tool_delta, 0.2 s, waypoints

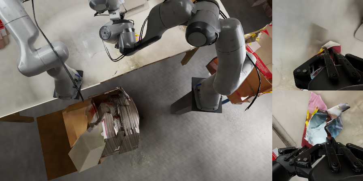R -92 1074 599, 18 90 39, -32 43 -84, 9. L -120 1121 738, 8 100 -6, 66 -1 75, 12. Camera 1147, 0 98 22, 100 0 0

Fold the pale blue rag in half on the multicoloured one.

R514495504499495492491 L499497501501499500501
